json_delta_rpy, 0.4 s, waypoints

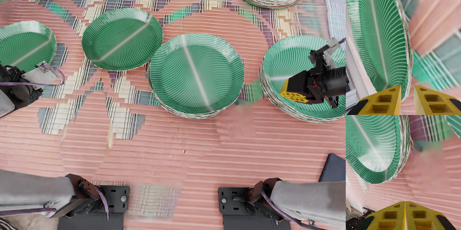R 266 -281 166, 20 56 -81, -28 -76 -59, 0. L 350 489 70, 60 50 -63, -49 -40 -78, 12. Camera 57 -7 557, 35 2 -94, 1 -100 -2

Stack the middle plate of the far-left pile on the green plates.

{"right": {"position": {"x": 0.2, "y": 0.3, "z": 0.2}}, "left": {"position": {"x": 18.4, "y": 14.0, "z": -28.0}, "rotation": {"roll": -0.1, "pitch": -0.2, "yaw": -0.3}}}
